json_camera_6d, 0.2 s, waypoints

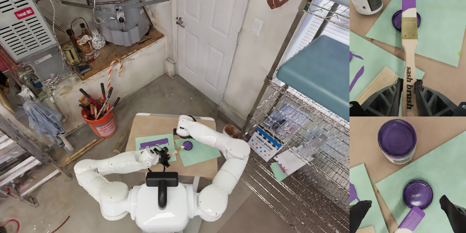R 69 133 1387, 6 32 95, 97 21 -13, 84. L -42 268 1358, 46 14 87, 62 65 -44, 18. Camera 1349, 1 -56 -83
{"right": {"position": [0.069, 0.133, 1.387], "rotation": [0.240, -0.924, 0.297, 0.969, 0.210, -0.131], "gripper": 0.084}, "left": {"position": [-0.042, 0.268, 1.358], "rotation": [0.630, -0.747, -0.213, 0.623, 0.649, -0.436], "gripper": 0.018}}

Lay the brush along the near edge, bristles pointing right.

{"right": {"position": [0.075, 0.132, 1.398], "rotation": [0.127, -0.966, 0.227, 0.991, 0.113, -0.075], "gripper": 0.084}, "left": {"position": [-0.066, 0.279, 1.357], "rotation": [0.705, -0.660, -0.257, 0.501, 0.721, -0.478], "gripper": 0.001}}
